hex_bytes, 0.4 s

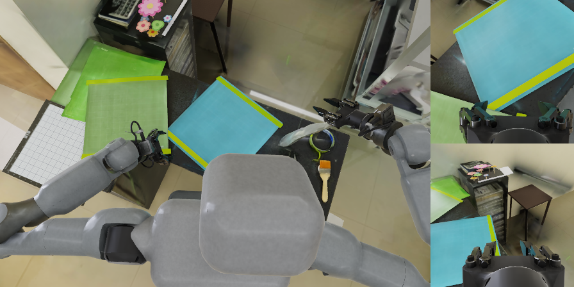R 343 886 418, -46 63 63, 80 -2 60, 45. L -162 1127 361, 39 82 41, 35 28 -89, 89. Camera 1209, 1 95 31, 100 -1 0

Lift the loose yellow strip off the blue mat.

8886889CC8437F57C57DF89583689A70B7649C4710
